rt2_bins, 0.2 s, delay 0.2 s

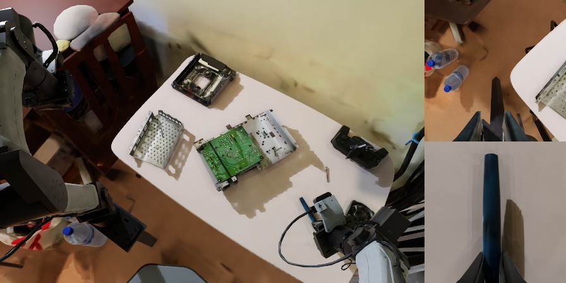R 284 -238 24, 27 40 -88, 86 -52 3, 13. L 155 431 211, 13 14 -98, 74 -68 0, 18. Camera 34 -71 789, 36 23 -90, 54 -84 0

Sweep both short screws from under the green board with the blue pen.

0 129 128 129 128 128 128 255 128 128 128 128 128 128 207
